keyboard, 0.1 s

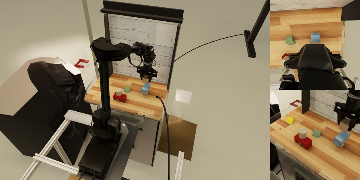R 53 558 643, 0 100 2, 93 1 -37, 29. Camera 666, 0 70 71, 100 0 0

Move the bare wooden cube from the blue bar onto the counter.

> a4 s12 x29
